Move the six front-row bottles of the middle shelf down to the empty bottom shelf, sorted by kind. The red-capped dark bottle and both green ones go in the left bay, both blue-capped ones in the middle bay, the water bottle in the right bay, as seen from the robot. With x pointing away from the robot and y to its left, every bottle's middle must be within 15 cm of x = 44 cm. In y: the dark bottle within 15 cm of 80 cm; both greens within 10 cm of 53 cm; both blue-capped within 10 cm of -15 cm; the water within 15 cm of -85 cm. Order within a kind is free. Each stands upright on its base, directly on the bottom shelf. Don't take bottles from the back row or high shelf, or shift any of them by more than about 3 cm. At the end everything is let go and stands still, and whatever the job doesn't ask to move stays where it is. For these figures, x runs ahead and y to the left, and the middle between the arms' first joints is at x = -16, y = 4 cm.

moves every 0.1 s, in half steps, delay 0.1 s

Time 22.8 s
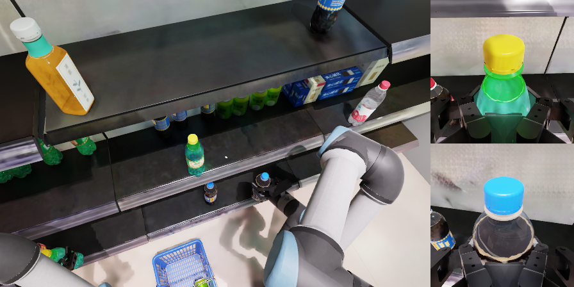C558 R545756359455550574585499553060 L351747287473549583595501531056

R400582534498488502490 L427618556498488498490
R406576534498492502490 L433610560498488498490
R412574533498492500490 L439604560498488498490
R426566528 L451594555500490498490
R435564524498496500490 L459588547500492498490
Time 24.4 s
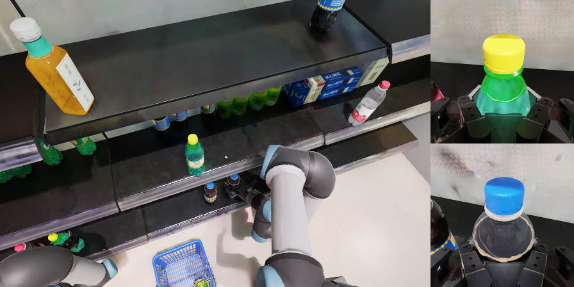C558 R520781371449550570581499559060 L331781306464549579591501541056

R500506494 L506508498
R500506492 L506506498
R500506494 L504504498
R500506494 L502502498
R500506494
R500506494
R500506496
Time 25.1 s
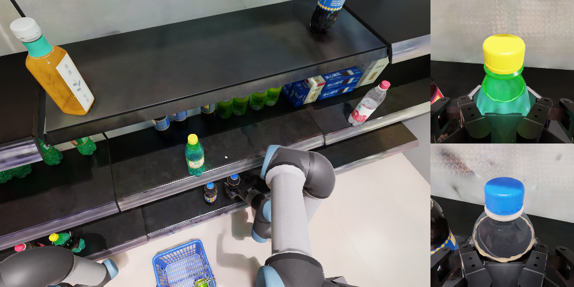C558 R520782370449550570581500559060 L332782306464550579591500541056

R500504496
hold
hold
hold
R500500498500500500525 L502502500500500500529
R500500498500500500525 L502500500500500500529
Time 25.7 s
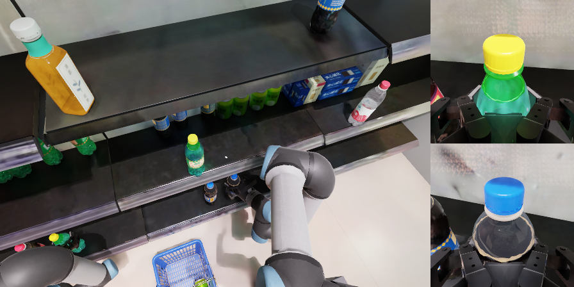C558 R520782370449550570581500559060 L332782305464550579591500541056

R502500496500500500525 L502500496500500500529
R504498494500500500519 L502496494500500500523
R515494479500500500507 L509492479500500500512
R524490467 L514488465
R541484448 L525480442
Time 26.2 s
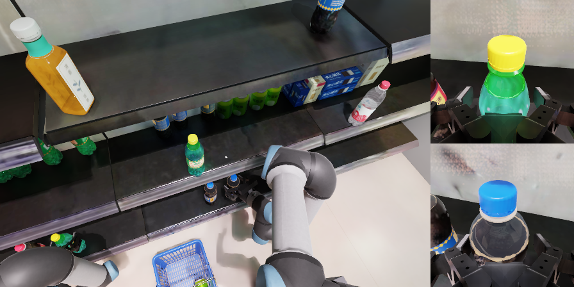C558 R522781367449550570580500559085 L334782302465550579591500541085

R548482435 L528474428
R560470436500502500500 L546468437498500500500
R565460448498506500500 L557464455496500500500
R574446468498510500500 L575458482494500498500
R579438479498512500500 L584454493492498496500
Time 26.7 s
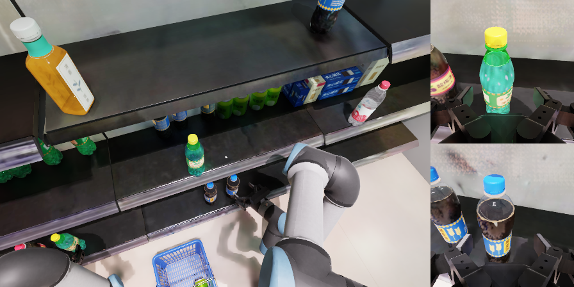C558 R535774355451551571582500557085 L346776289465552578591500541085

R586430493500514500500 L597450510490500497500
R588426497500516498500 L603448518490500497500
R592420505500518498500 L610444528490500497500
R593418507500518498500 L614444531490500495500
R597414512500518500500 L618440537488502495500
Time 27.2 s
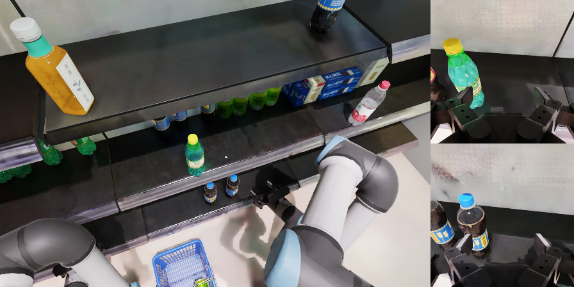C558 R555758354460551576589500546085 L369765292467560573591501541085

R597412514500518498500 L620440539490502495500
R599410516500518498500 L623436541490502495500
R599410516500518498500 L625436541490502495500
R601410518500520500500 L625432541490504497500
R601410520500520500500 L627432541492504496500
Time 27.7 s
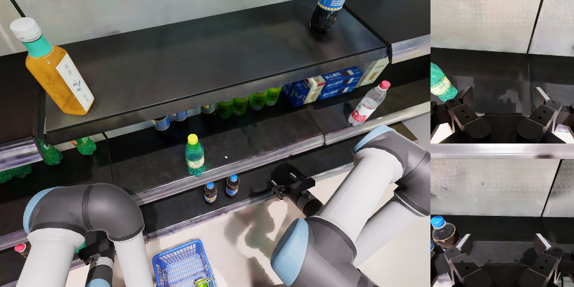C558 R576738357471552581594500533085 L397752300471568567592500539085

R599410522500520500500 L626430537494504498500
R600410524498518500500 L628428537494504498500
R598410526498520500500 L624422531496506498500
R598410528500520500500 L624418531498508498500
R596410532500520500500 L620412523500510498500
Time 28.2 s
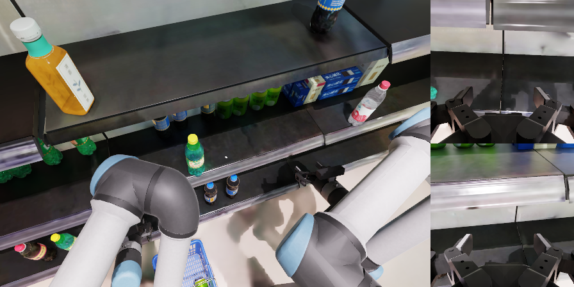C558 R598718362484552584598500519085 L425736307475571566594500535085

R594412535500520500500 L617408519500512500500
R593414541500520500500 L607402518504514502500
R589418545500522500500 L603398522506516502500
R587418549500522500500 L594394531510518503500
R585418551500522500500 L590392537510520501500
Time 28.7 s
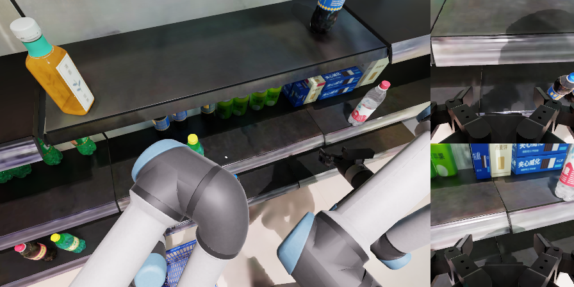C558 R618700371497552585600500503085 L449714312482569570597500524085

R581422553502520500500 L583394543514522503500
R580422557502520500500 L581394545514524501500
R573426556502520498500 L575396548514524503500
R573426556500520498500 L571396548514522501500
R567432554500518498500 L565400548516522501500
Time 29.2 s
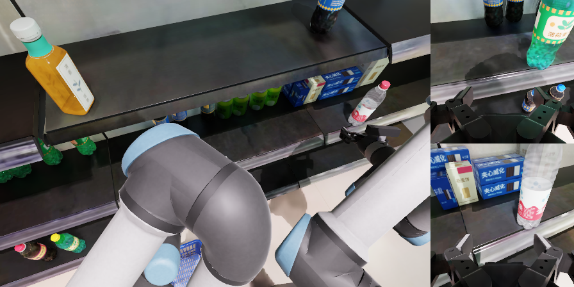C558 R635683383511551585599500487085 L466691322494561579600500507085

R565434552500518500500 L561406547516520501500
R557440549502516500500 L557414545514520501500
R553444543502516500500 L551420543512518499500
R540454536502512500500 L542434536510516499500
R534460530500510500500 L532444530510512499500
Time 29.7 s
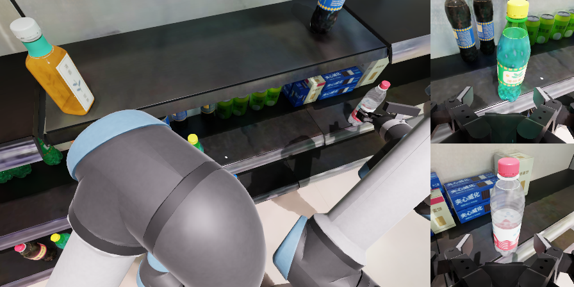C558 R648671393522550584597500475085 L478672331507552585600500492085

R517474519 L517468517506506500500
R509484512 L506484508
R498494504
R498496502
R498496502
R500496502
R500496502
R500496502
R498496502
R500496502
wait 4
R499504512 L501506516
R497512522 L504512530
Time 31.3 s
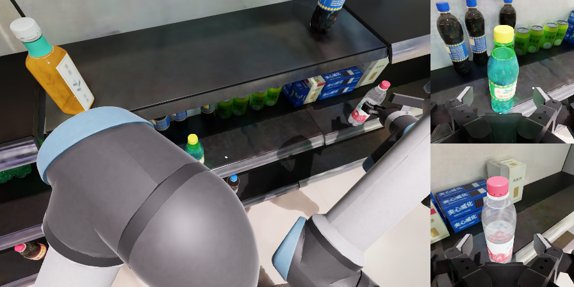C558 R651668396524551583596500473085 L480668334509550586599500490085

R500520536 L505520556
R502526540 L508526570
R509526552 L506528576
R511528557 L508528570
R511524553 L505522552
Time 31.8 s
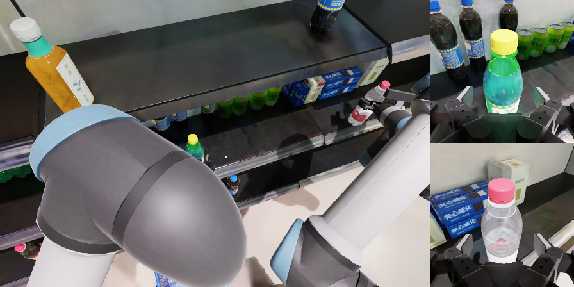C558 R652672406524550583596500473085 L482673348509550586599500490085

R508522542 L504518542
R503516524500500500460 L503514522498500502460
R501514514500500500460 L503512514498500502460
R498512504500500500460 L502510504500500500460
R498510502498500502460 L502508504500502500460
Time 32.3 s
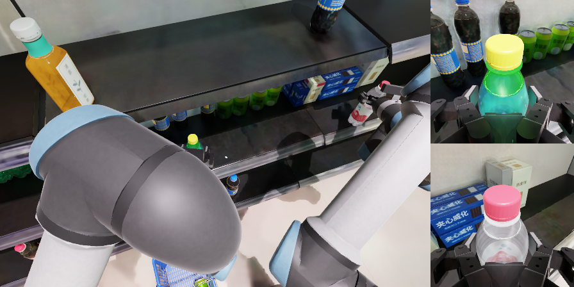C558 R654674412524550583596499473057 L483674354508550586600500490059

R498510500498500502460 L500506500500502500460
R498506500498500500460 L500506500498502502460
R498494500500500500460 L500494498498500500460
R498482500500500500460 L500484498
R498470500 L500472498
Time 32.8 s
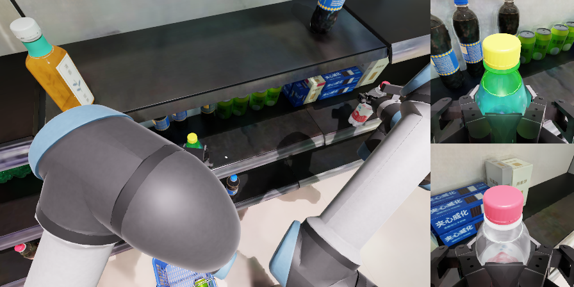C558 R654673412524550583596500472051 L483673355509550586599500490058

R498464500 L500466500
R500474500 L500476500
R500486500 L500488500
R498496500
R498496500
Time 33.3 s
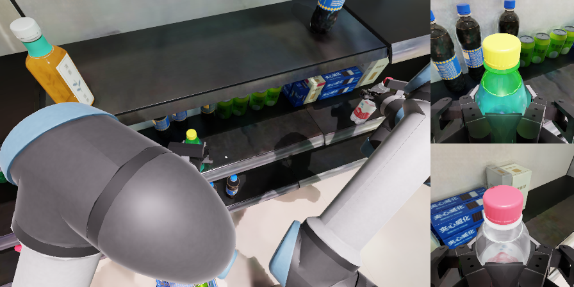C558 R654669412524550583596500472051 L483669355509550586599500490058

R500496500
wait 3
R507492484 L485494485500502500490
R514488465 L470488470500504500490
R525486440 L451484449500508500490
R530488430 L442484439502510500490
R533496420500498500490 L428486428502510500490
R535502418 L421488422500510500490
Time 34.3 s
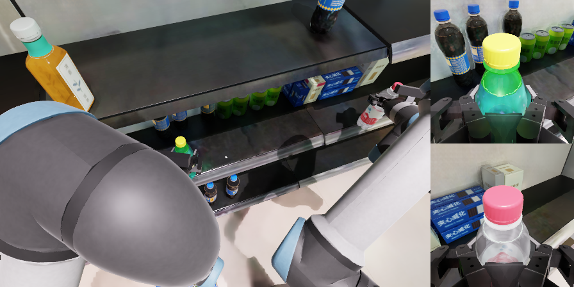C558 R658667400523550583596500473051 L472667344514550585599500484058

R533522420 L413490415500510500490
R534536424500498500490 L411492411500512500490
R528560436 L405498409502510500490
R525576444500496500490 L402504408500510500490
R516596461 L400514408500508500490
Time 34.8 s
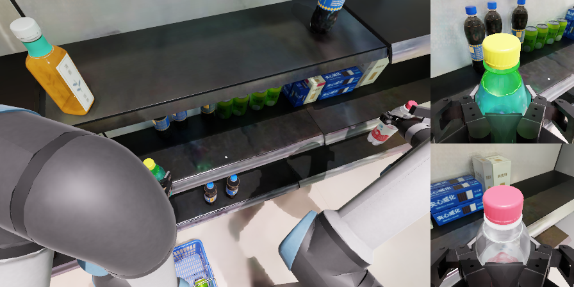C558 R665675384522550584597500475051 L451666324521550584597500476058

R514606467500496500490 L401518410500506500490
R509616479 L397530414
R509620483498496502490 L397538418
R504624494 L395552426
R504628496498496502490 L396558432
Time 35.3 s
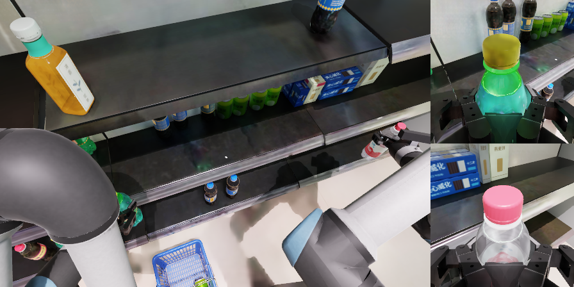C558 R668698380520550584597500477051 L428672305523550584596500474058

R498630504 L396568440498496500490
R496632508500496500490 L398574442498494500490
R491632519 L401584448498490500490
R487632525 L403588452500490500490
R482630535 L409596459500486500490
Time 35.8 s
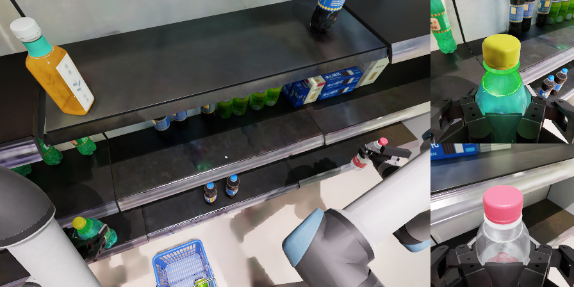C558 R668726383518550585598499479051 L405688293518550585598501479058

R480628539 L414602463500486498490
R479624545 L424610470498480498490
R477622547 L430614474498478498490
R473616554498502502490 L441620485498472500490
R471612556498504502490 L443622491500470500490
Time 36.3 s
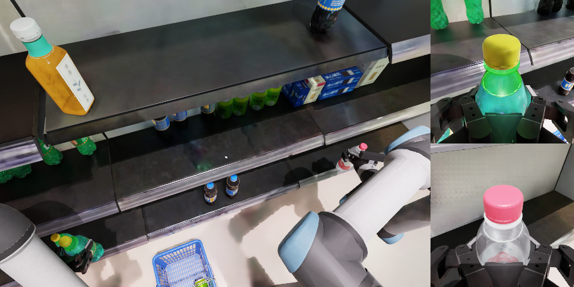C558 R665751394519550585598499479051 L388712286505550586600501494058

R470602562498506502490 L450622501500468500490
R470596564 L452622507500468498490
R468584566500506502490 L455622521500466498490
R470576566500506502490 L458620529500466498490
R473566558498506502490 L457616545500466500490
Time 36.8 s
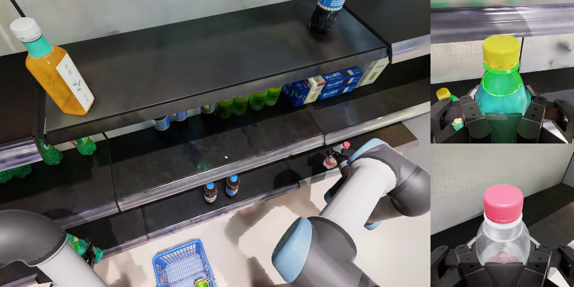C558 R660769409523549584597499475052 L376738289482550585598500520058

R477562551498506502490 L455614557498466500490
R484556531 L456612569498466500490
R489554517 L456608573498468498490
R492548500 L460602572500470498490
R494540496 L462596572500472498490
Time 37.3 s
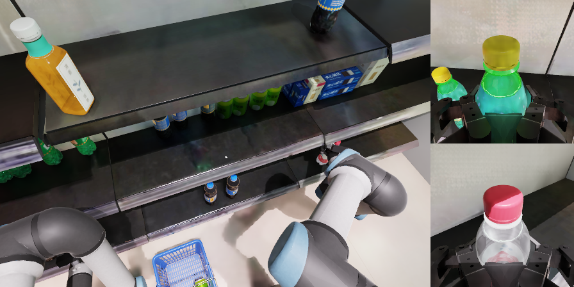C558 R658779417525549583596499472052 L365762304461550577589500545058

R494526494 L472588564500476500490
R494518494 L473580556498480500490
R494512494 L486566535498490500490
R494512494 L491554519
R494510496 L500540504
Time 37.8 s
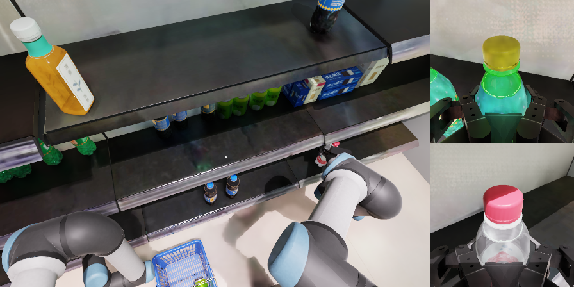C558 R657781417524550583596500472052 L360778315451550572583501556058

R496508496 L502530500
R496508496 L504518498
R496506496 L504510498
R496506498 L502506498
R496506498 L502506498
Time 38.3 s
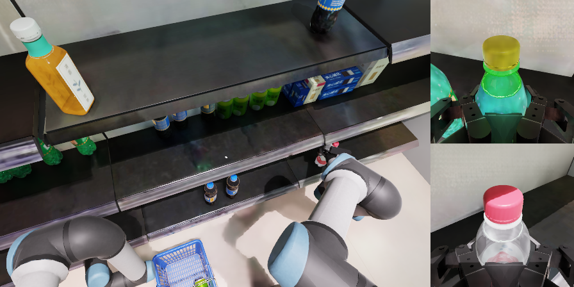C558 R657782416524550583596500472052 L359782315451550572583501556058

R498504498 L502504500
R496506496 L504504498
R496506496 L504504498
R498504498 L502504500
R498504498 L502504500
R498504498 L502504500
R498504498 L504504498
R498504498 L504504498
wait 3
R500502500500500500534 L502502500500500500527
R500500500500500500534 L502500500500500500527
R498500496500500500534 L502500498500500500527
R498498492500500500527 L504498494500500500522
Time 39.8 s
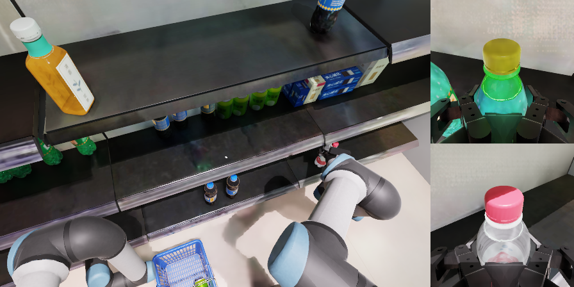C558 R657782416524550583596500472070 L360782314451550571583501556075

R495492476500500500515 L513494481500500500510
R492486464 L524490467
R486478439 L539484446
R484474425 L546480433
R483470417 L550480427
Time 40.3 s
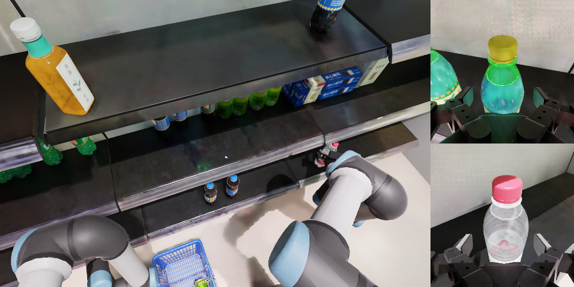C558 R653780406524550583596500472085 L365779306451550572583501556085

R483472421 L548480429
R488476437 L539486442
R491480450 L531490454
R499486476 L517496477
R503490490 L509500489
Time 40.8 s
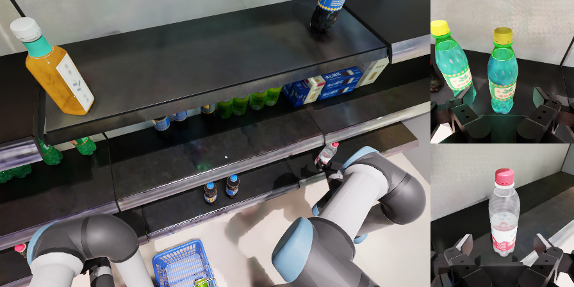C558 R649776392524550583596500472085 L373775294451550572583501556085

R506494502
R506494502
R504496502
R504498502
R504498502
R502498500
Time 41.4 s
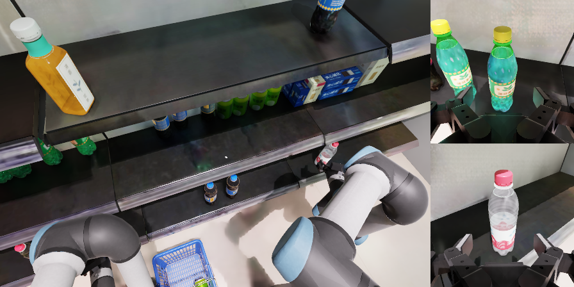C558 R650776392524550583596500472085 L374776294451550572583501556085

hold
hold
hold
hold
hold
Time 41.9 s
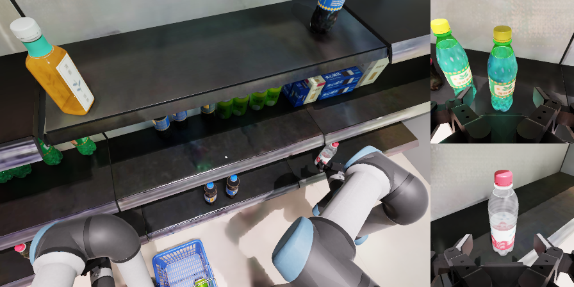C558 R650776392524550583596500472085 L374776294451550572583501556085

hold
hold
hold
hold
hold
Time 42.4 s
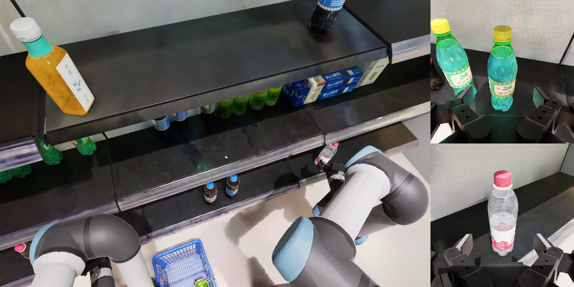C558 R650776392524550583596500472085 L374776294451550572583501556085

hold
hold
hold
hold
hold
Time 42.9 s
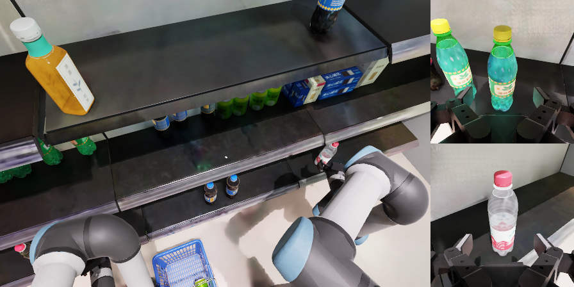C558 R650776392524550583596500472085 L374776294451550572583501556085

done
